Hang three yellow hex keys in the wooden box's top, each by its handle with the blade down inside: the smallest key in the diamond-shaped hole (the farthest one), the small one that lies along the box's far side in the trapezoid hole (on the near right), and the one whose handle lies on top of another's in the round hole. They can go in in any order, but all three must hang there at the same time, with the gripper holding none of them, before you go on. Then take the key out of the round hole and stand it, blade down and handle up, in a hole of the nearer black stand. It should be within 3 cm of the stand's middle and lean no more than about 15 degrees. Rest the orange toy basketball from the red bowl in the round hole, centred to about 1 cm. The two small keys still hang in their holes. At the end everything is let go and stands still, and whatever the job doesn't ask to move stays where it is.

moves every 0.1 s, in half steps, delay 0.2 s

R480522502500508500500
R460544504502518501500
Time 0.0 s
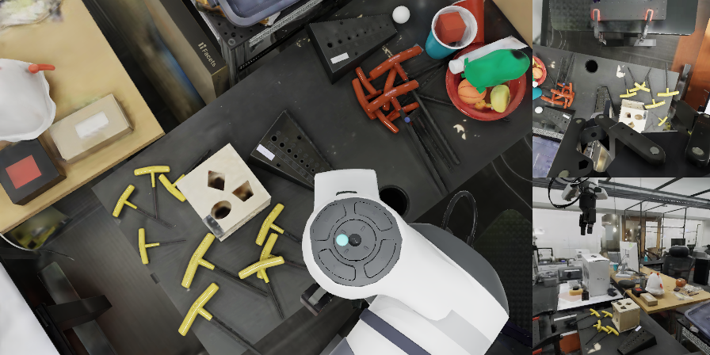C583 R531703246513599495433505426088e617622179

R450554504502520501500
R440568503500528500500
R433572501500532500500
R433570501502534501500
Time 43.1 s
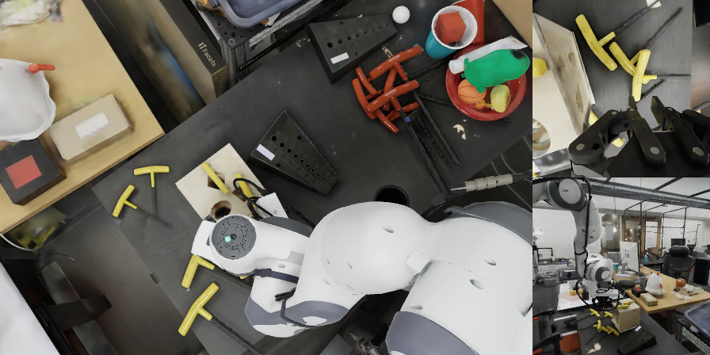C583 R497822246505599489544488411028e557662239

R496536472502496504500
R496532472
R495528474
R496526476
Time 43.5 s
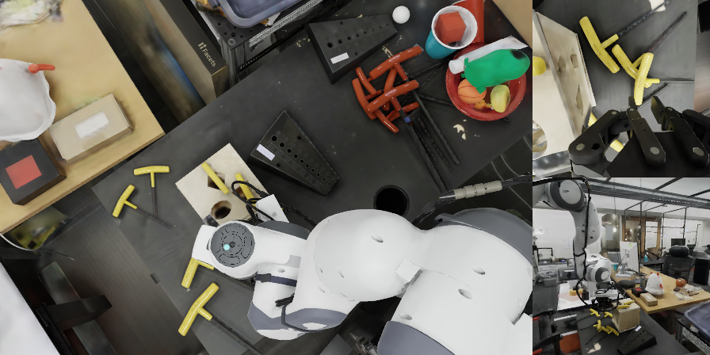C583 R497824246506600492546490412028e555663237

R496526476
R496526476
R498524477
R499518483
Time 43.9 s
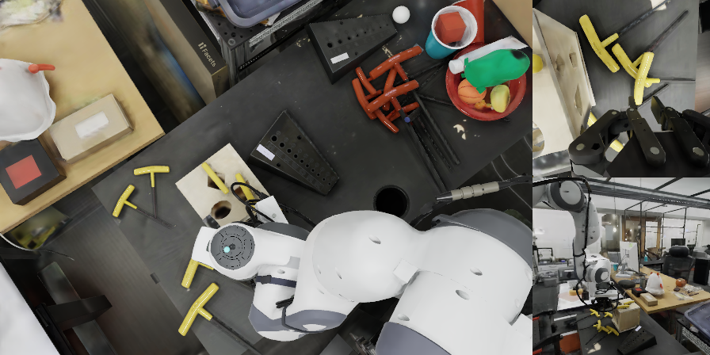C583 R497824245506600493547491412028e555663237

R497508489
R498500496
R497494501
R496492502
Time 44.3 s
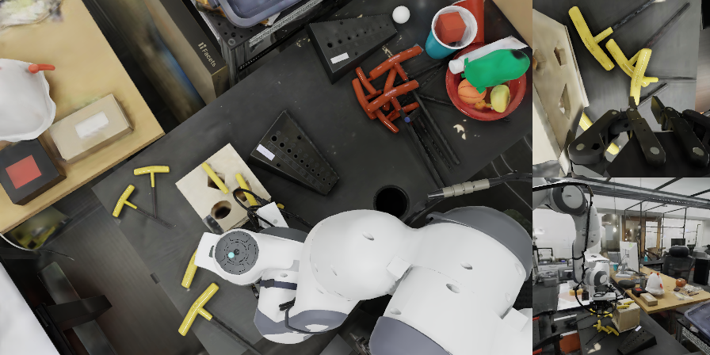C583 R497828242504600492547491412028e554666238

R496492502
R496492502
R496492502
R496492502
R497494501
R500494500
R500494500
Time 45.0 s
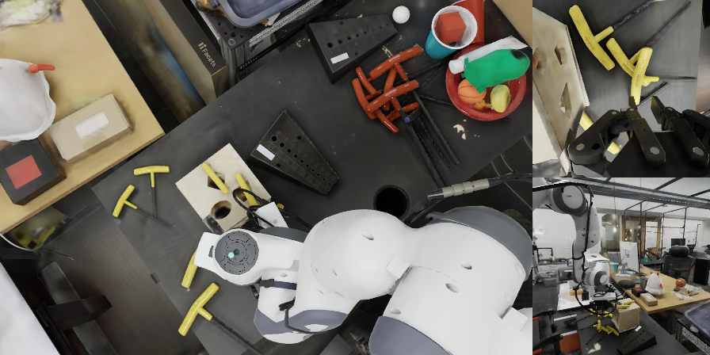C583 R497828243504600492547491412028e554666238

R502494501
R502494501
R503496499
R503496499
R503514499502500497500
R506532499507502493500
R506534499507502493500
R504544500507502493500
R501544503506500494500
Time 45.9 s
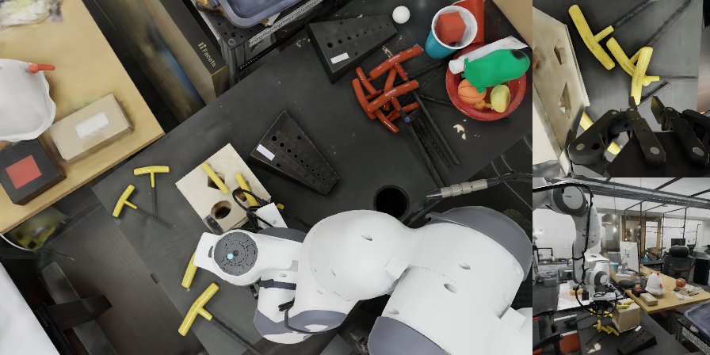C583 R497829242505600492546491412028e553667237

R502544508506500494500
R501536510505500496500
R501532510
R502528508
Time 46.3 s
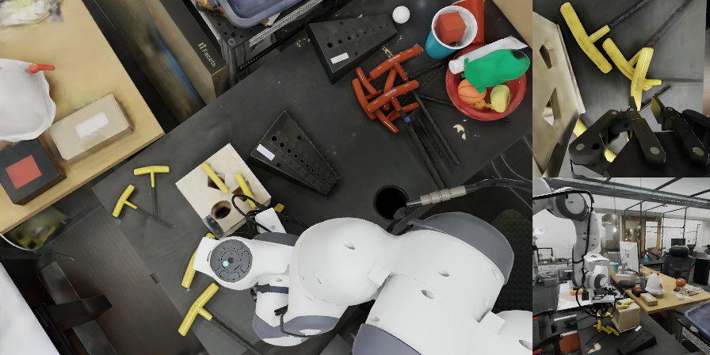C583 R497834241508600494545491411028e549670236

R502528508
R502524508
R500524507
R500524507
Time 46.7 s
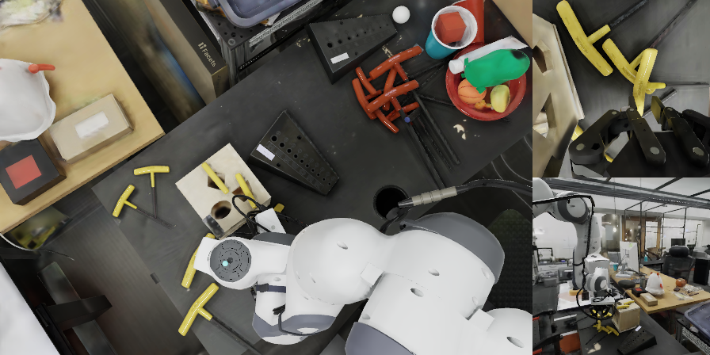C583 R498837242508600494545491411028e548673236

R500522507
R501516506
R501512506
R500508507
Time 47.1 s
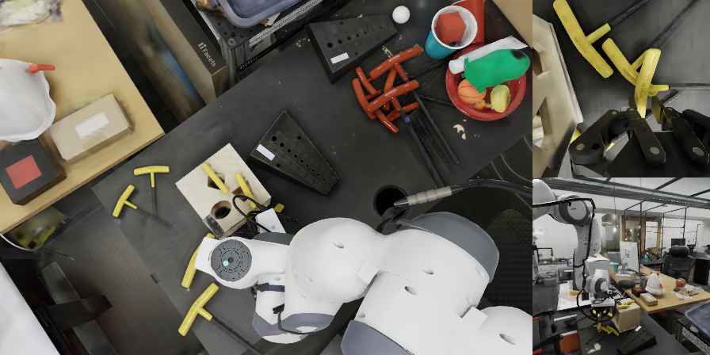C583 R498840242508600494545491411028e547675236

R500506507
R500506507
R503506507
R503506507
R501506506
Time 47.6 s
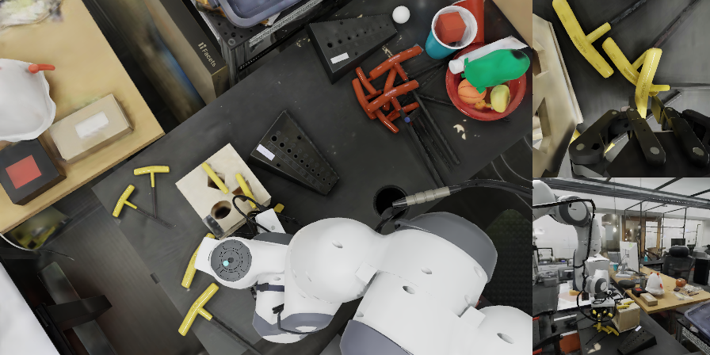C583 R498840242508600494545491411028e547676236

R500504504
R500504504
R502504504
R502504504
R502504504
R502504504
R501504503
R501504503
hold
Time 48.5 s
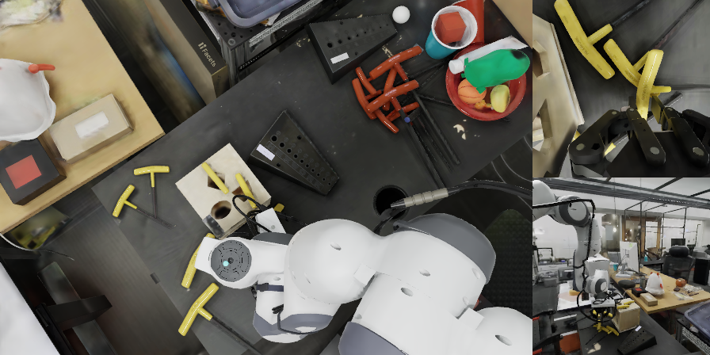C583 R498840242508600495545492411028e547676236

hold
hold
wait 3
R500500500500500500472
R500500500500500500472
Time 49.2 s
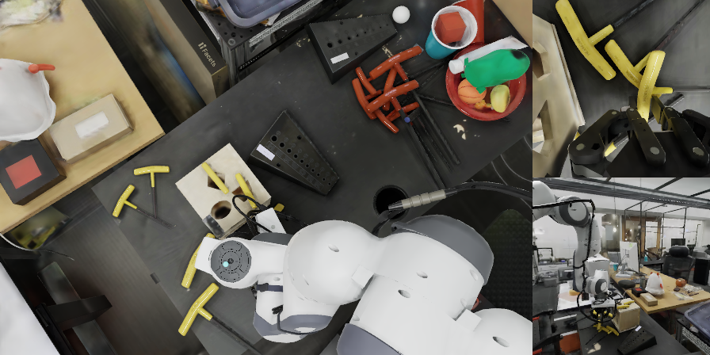C583 R498841243508600496545492411028e546676235

R500500500500500500475
R500500500500500500483
R500500500500500500483
R500500500500500500483
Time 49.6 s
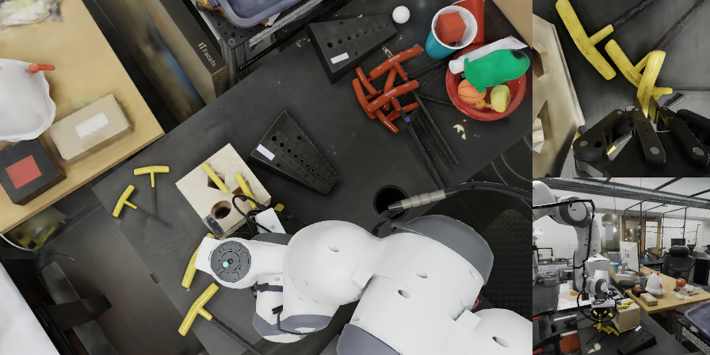C583 R498841243508600496545492411017e546676235

R508472495501500498490
R514444492500500496490
R513434494513508494490
R515430495527516491490
R517436496540520489490
R515444491544522490490
R511438493545524492490
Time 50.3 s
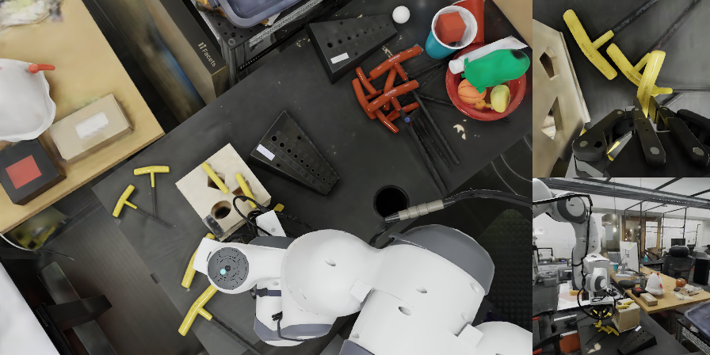C583 R498837244510599503541498409017e544672229

R512432500546526494490
R512412515546528494490
R512394526545530492490
R509368534545530492490
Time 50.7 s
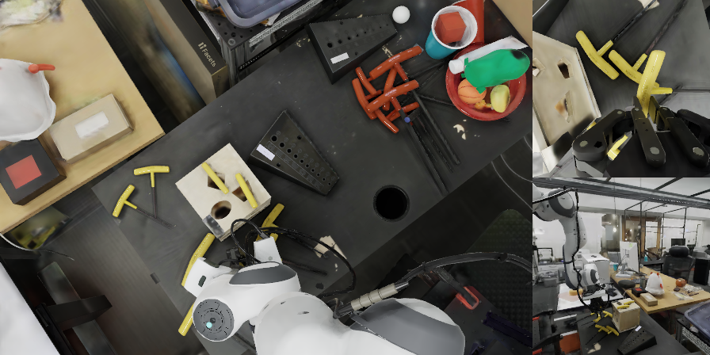C583 R496830243514596525530519407017e537667209

R508350540543528491490
R503344549543528491490
R498344556543530491490
R487354563545530492490
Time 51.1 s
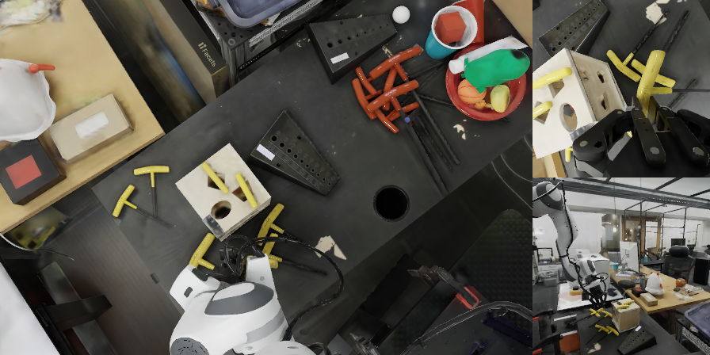C583 R494815249521587544518541411017e538660194

R478366566545530492490
R472376572545530492490
R468382574546530491490
R465390575547530489490
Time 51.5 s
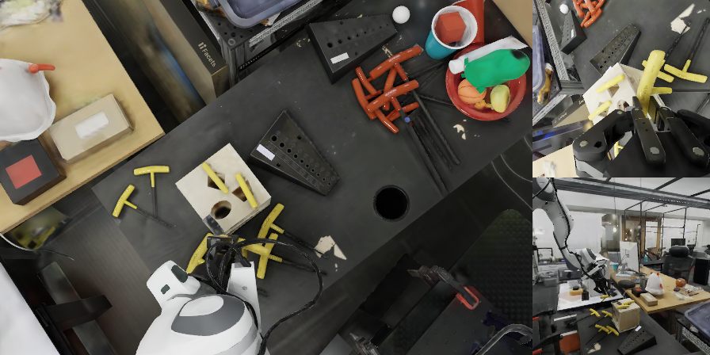C583 R489793258529575559507560420017e541655188

R462400576547530489490
R464418569548530487490
R464430565548530487490
R473452551548530487490
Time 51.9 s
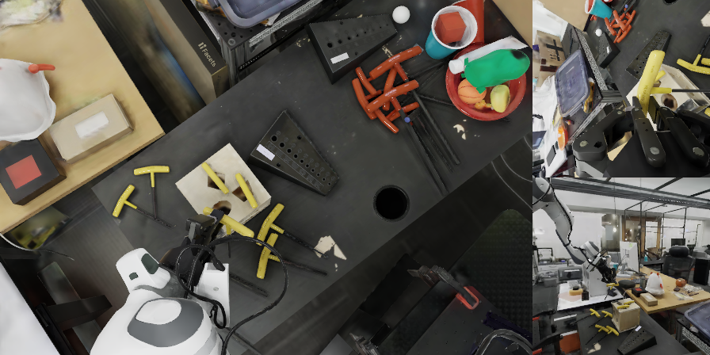C583 R483775269540560569498576435017e539658185

R480470539548532487490
R491500522543530487490
R499522509535528489490
R503532502530524490490
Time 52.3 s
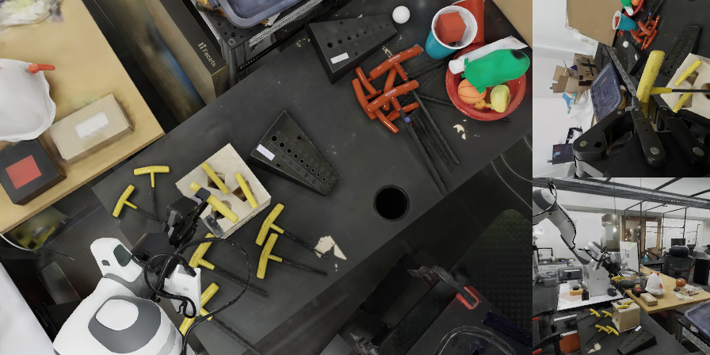C583 R478766277551541576493590456017e533669184

R507528500519518493490
R509524501511516493490
R512520500503514495490
R514518500500514496490
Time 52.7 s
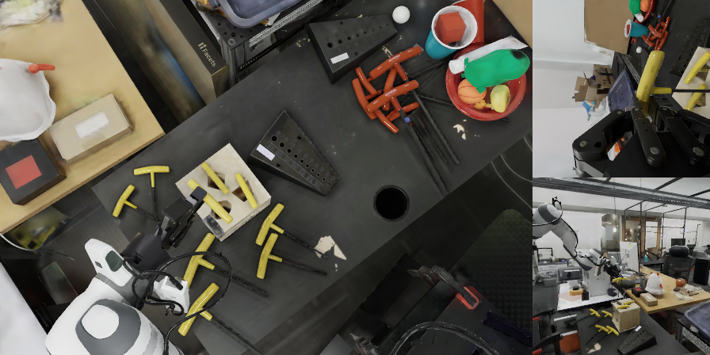C583 R476769277558527577493596472017e528683183

R517522499499514497490
R519518500498512496490
R522514499498512496490
R523510498496512495490
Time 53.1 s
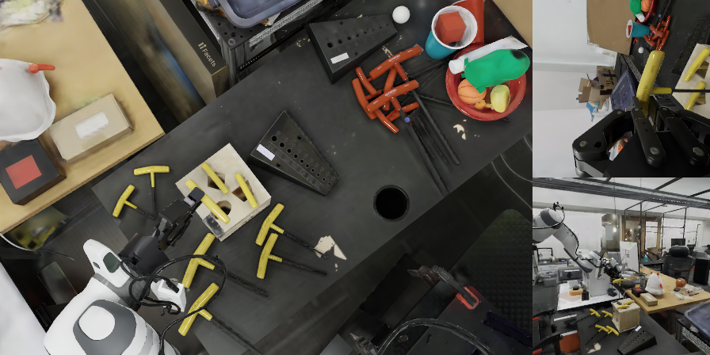C583 R475771277559525577492597475017e527688183

R523508498496512495490
R523506498495512497490
R523508498495510497490
R524508499495510497490
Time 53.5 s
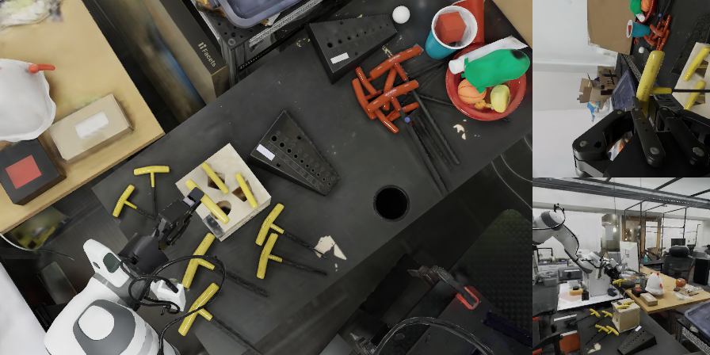C583 R475772277559524577492597476017e527690184

R524508499493510496490
R524508499493510496490
R524508499493510496490
R524508499493510496490
R524508499493510496490
R522506499496510495490
R514504497496506495490
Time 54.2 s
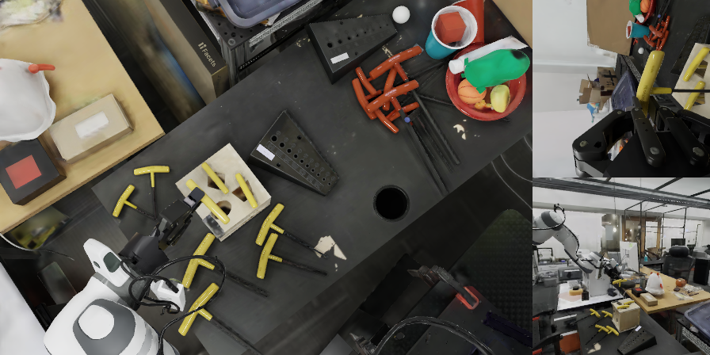C583 R476772277560524576492597476017e527690184

R505504496495504497490
R501504494
R500502493
R499502494
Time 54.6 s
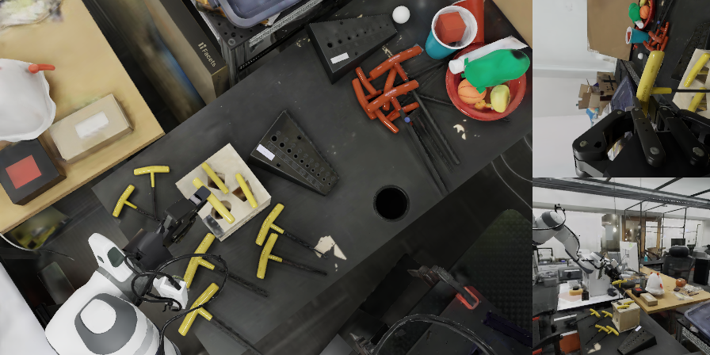C583 R478772278562524574492597475017e527691185

R500502496
R500504496
R500504496
R500504496
R500504496
R500504496
R500504496
R499502497
hold
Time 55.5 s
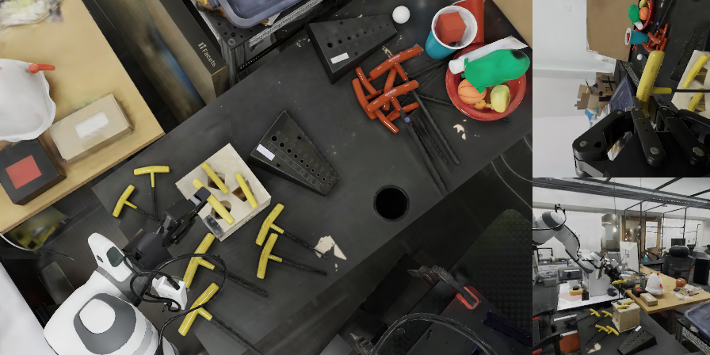C583 R478772277563525574492596474017e527691185

hold
hold
hold
R504524500504498500490
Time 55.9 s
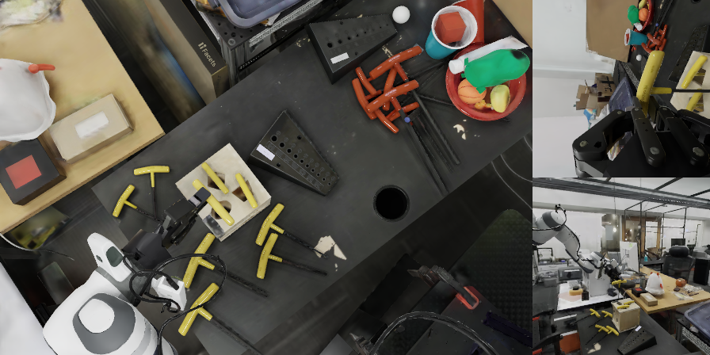C583 R478772277563525573493596474017e527691186

R506546501507498500490
R505574503507498500490
R500592504508498503490
R497580505507498504490
R492580505505498503490
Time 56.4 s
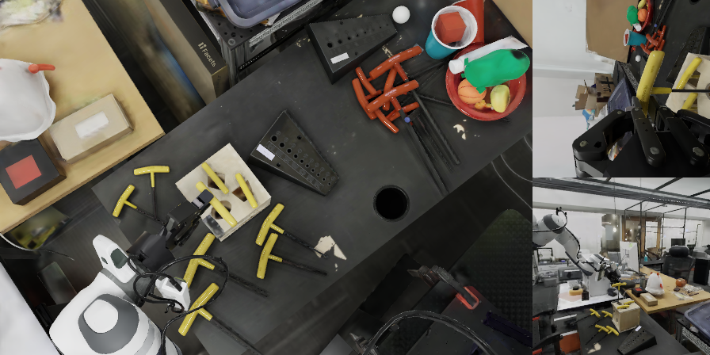C583 R479778277563523574494596474017e526695186

R488572504504498505490
R486566503504500505490
R489558503504500505490
R490548501504500505490
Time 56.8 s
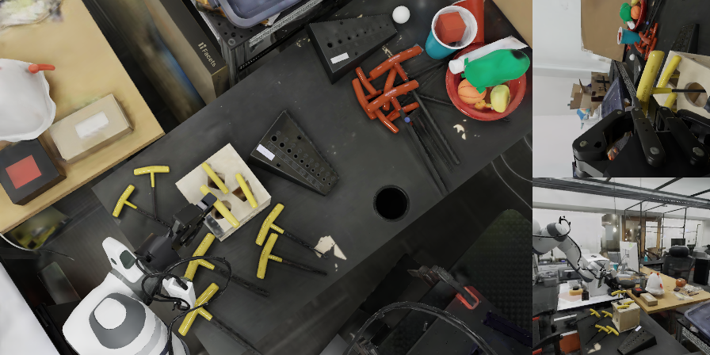C583 R480791277563523574495597475017e526705188

R492540502504500505490
R493526500506500506490
R493520500506500506490
R493518500504500505490
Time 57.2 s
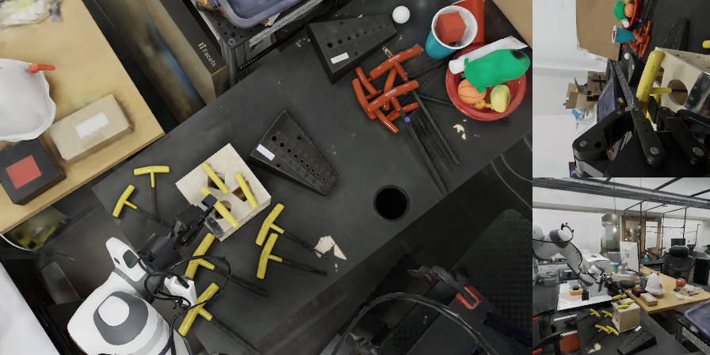C583 R479798277563523575495597475017e526712190

R494518499e505526519
R496516500
R493514503505500503490
R493512507508498503490
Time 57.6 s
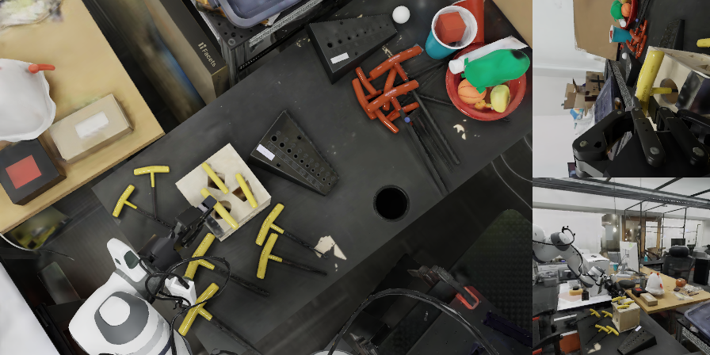C583 R479801276563523574494596474017e527716192

R491510506508498503490
R492506505508496503490
R492502505508496503490
R492498505506496501490
